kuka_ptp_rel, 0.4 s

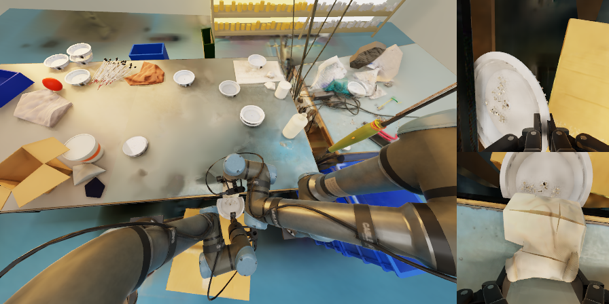R joints -15 -93 -135 -42 89 -113, 232 -50 27, 0 0 -100, -14 99 0, 73. L joints -171 -116 -131 -22 113 4, 35 -57 -63, 37 2 -93, -93 -6 -37, 9. Camera 89 7 757, 40 -8 -91, -8 -100 5

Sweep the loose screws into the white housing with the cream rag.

R: PTP_REL {A1 -3.07, A2 -1.84, A3 1.89, A4 0.01, A5 -0.01, A6 -3.07}
R: GRIP(70.4)
L: GRIP(0.3)
